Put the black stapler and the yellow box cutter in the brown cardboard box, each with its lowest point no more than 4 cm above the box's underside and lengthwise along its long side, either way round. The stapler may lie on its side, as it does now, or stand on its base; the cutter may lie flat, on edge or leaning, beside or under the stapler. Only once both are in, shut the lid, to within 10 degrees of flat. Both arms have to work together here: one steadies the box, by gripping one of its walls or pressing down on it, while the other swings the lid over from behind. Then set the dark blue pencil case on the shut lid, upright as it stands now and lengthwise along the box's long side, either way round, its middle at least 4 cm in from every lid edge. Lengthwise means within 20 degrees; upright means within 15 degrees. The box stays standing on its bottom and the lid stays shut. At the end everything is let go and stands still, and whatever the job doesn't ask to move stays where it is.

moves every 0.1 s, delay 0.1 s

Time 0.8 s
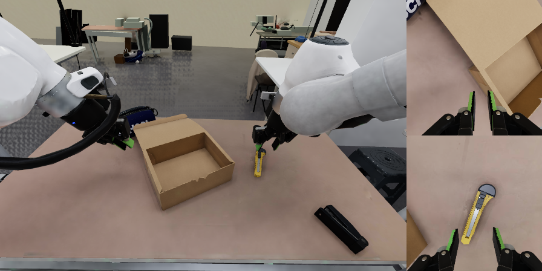C538 R556596364498598519600501505055e599480255 L449583345543587524590456498018e387482227

R498503505486524501500 L502482472483481480487
R498503503490518501500 L502482471483481480500
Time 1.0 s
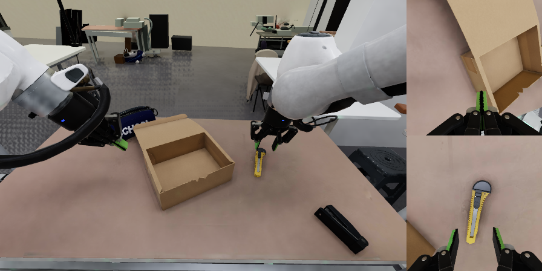C538 R556597365500600508599501486055e598481261 L450579339553583519581444518001e383485221

R498501503493512501500 L502482472483481480500
R498500500497506500500 L501482473484482481500
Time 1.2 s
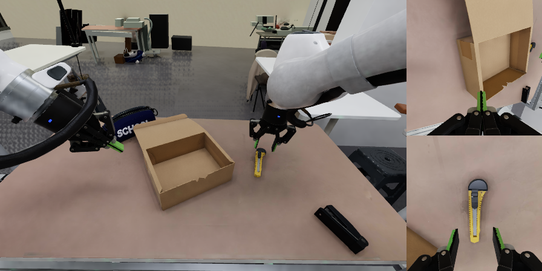C538 R556598365500600502597500474055e598482265 L450575333562576517568436537000e379488214

L502483474484482482500
L501487480488487486500
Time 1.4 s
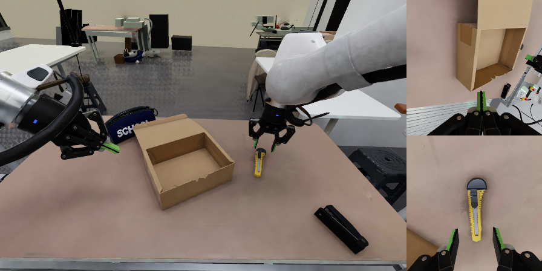C538 R556598365500600500596500471055e598482267 L451571328570569518552433553000e377492207

L501491486493491490500
L501496494496496495500e505506489
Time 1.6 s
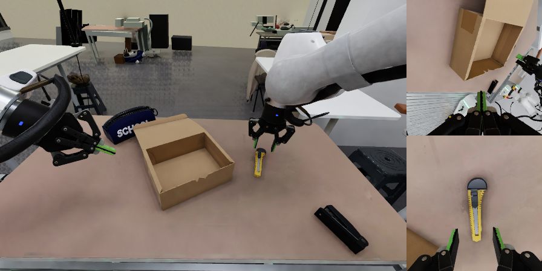C538 R556598365500600500596500471055e598482267 L451569324575564519541433562000e375496200

L501499498e506501496
L499500501
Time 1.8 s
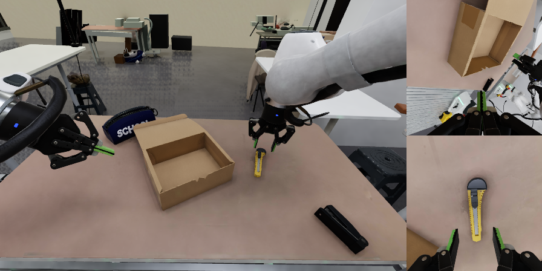C538 R556598365500600500596500471055e598482267 L451568323576562519538434565000e375498198

hold
hold
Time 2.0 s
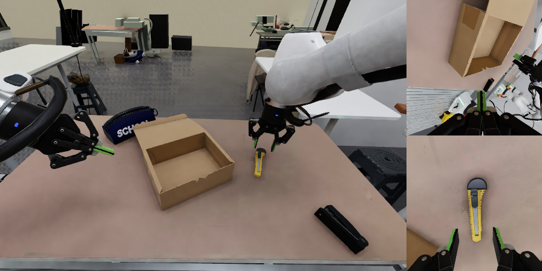C538 R556598365500600500596500471055e598482266 L451568323576562519538434565000e377497198

hold
R500510500
R500520500
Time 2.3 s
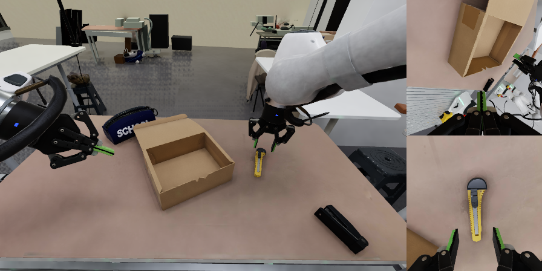C538 R556598365500600500596500471055e598482267 L451568323576562519538434565000e377497198

R499531501
R499533501
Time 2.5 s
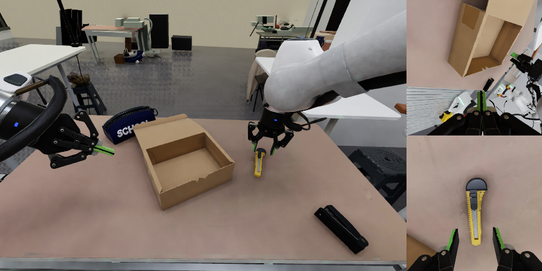C538 R556603365500600500596500471055e598483269 L451568323576562519538434565000e377497198

R500525501
R500518501
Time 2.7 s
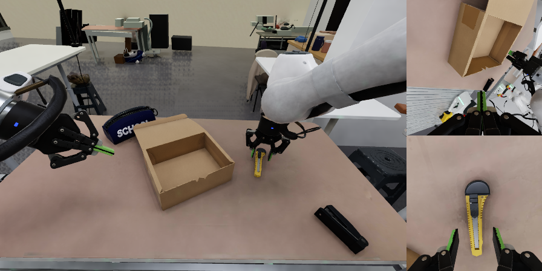C538 R555610365500600500596500471055e597484272 L451568323576562519538434565000e377497198

R500512502500499500460
R500513501500499500460
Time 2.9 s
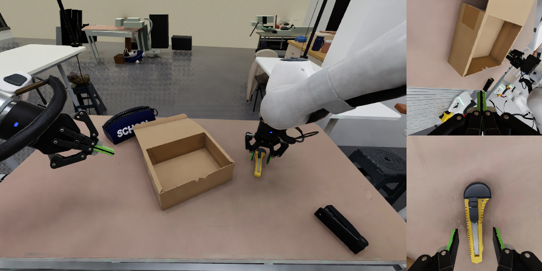C538 R555613365500600500596500471054e597485274 L451568323576562519538434565000e377497198

R500508502500500500460
R501502501500500500460
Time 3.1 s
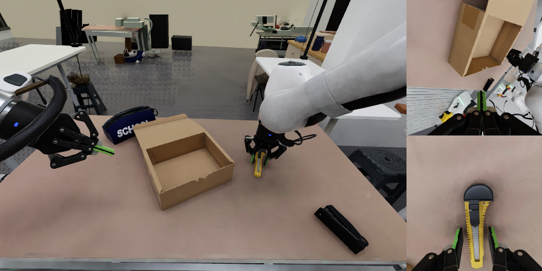C538 R555616365500600500596500472038e597485276 L451568323576562519538434565000e377497198

R500499501500500500467
R500499500500500500475
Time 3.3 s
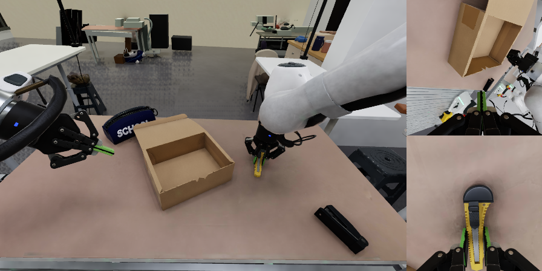C538 R555616365500600500596500472025e597485276 L451568323576562519538434565000e377497198

R500500500500500500475
R500500500500500500475
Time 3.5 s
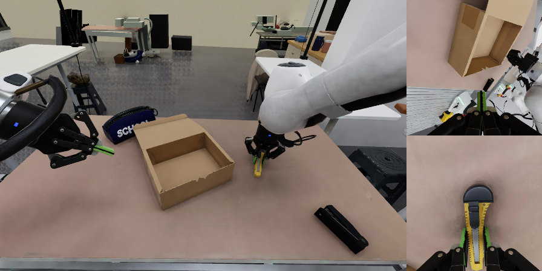C538 R555616365500600500596500472025e597485276 L451568323576562519538434565000e377497198

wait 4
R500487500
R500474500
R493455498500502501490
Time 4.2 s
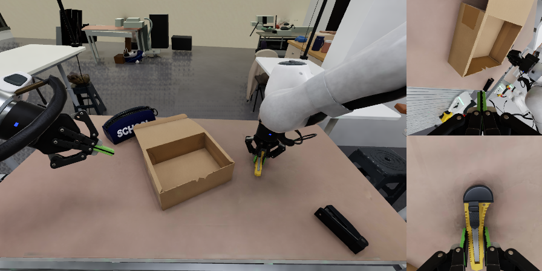C538 R556613365501600500596500472025e597485274 L451568323576562519538434565000e377497198

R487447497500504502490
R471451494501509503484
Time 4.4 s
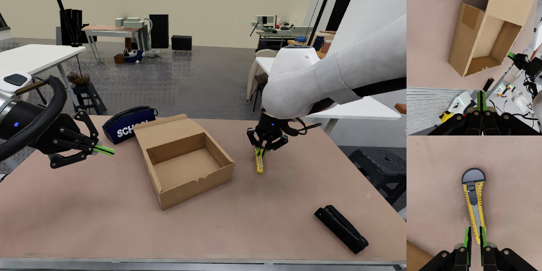C538 R554602365500600501595501470011e598483269 L451568323576562519538434565000e377497198

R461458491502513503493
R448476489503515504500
